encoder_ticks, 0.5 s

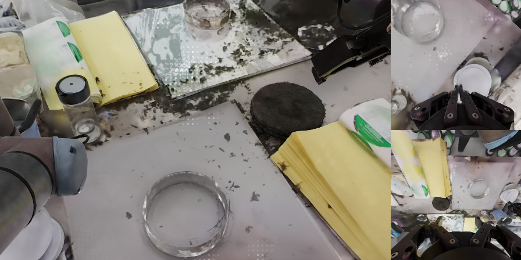R joints 45 -127 110 -95 -69 -42, 374 -330 433, 50 -1 -86, -1 100 -1, 88. L joints 66 -74 106 -121 -90 -64, 554 172 105, -1 1 -100, -65 76 1, 7. Camera 80 16 752, 62 -26 -74, -38 -92 0
2555,599,3301,972,1258,1574,88,2798,1202,3251,675,1021,1322,7

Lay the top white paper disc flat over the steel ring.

2555,599,3301,972,1258,1574,88,2778,1153,3191,784,1024,1646,0
